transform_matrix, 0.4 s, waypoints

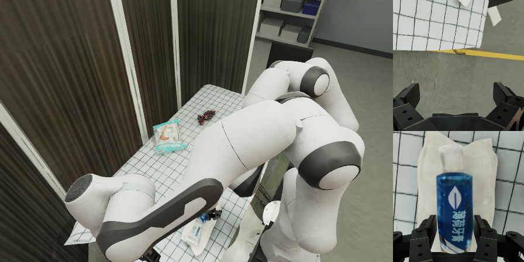R 308 317 81, 9 -5 -99, -99 -12 -9, 42. L 349 597 255, -33 -3 -94, -94 -13 33, 85. Camera 112 704 989, 36 -61 -70, -86 -51 0
right matrix: 0.113 -0.989 0.092 0.308 -0.992 -0.118 -0.052 0.317 0.063 -0.086 -0.994 0.081; gripper: 0.042
left matrix: 0.134 -0.936 -0.326 0.349 -0.991 -0.133 -0.027 0.597 -0.018 0.327 -0.945 0.255; gripper: 0.085

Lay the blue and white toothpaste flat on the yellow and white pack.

right matrix: 0.111 -0.989 0.097 0.310 -0.992 -0.116 -0.053 0.317 0.064 -0.091 -0.994 0.068; gripper: 0.032
left matrix: 0.135 -0.936 -0.326 0.349 -0.991 -0.133 -0.029 0.597 -0.017 0.327 -0.945 0.255
